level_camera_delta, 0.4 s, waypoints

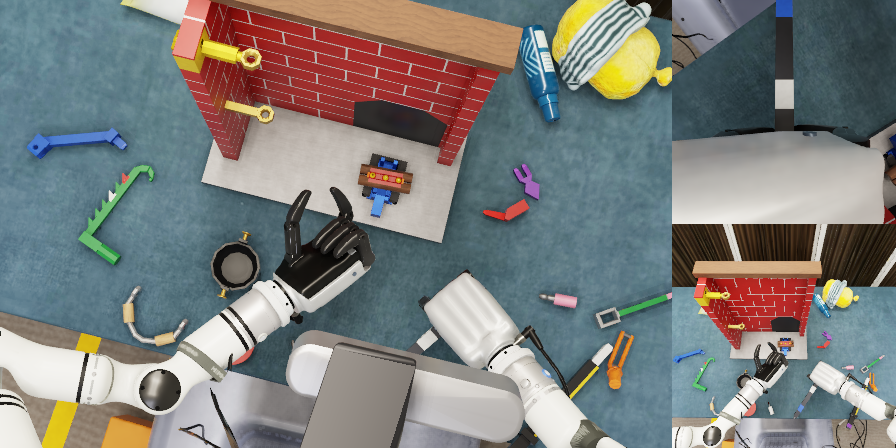R 150 1233 83, -13 99 -5, -67 -5 74, 16, tips -13 81 127, -11 121 133, -17 90 80, -35 89 75, -54 94 72. L -19 1091 235, -13 -21 97, 85 47 22, 28, tips 21 70 129, 23 121 135, 24 86 78, 40 87 71, 58 93 65. Camera 1360, 0 98 18, 100 0 0

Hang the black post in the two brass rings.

R501496494502495497484t500500500i500501500m500500500 L550556408442531495506r500500500
